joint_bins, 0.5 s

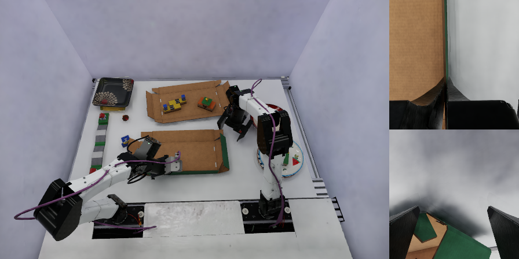R joints 14 122 94 -62 0 48, 362 -190 35, -1 0 -100, -57 -82 1, 92. L joints -39 68 32 -24 27 46, 167 108 46, 8 -63 -77, -100 -1 -9, 2. Camera -158 4 953, 51 -2 -86, -3 -100 1

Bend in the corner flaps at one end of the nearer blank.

135 128 131 125 128 135 255 128 128 128 128 128 128 0
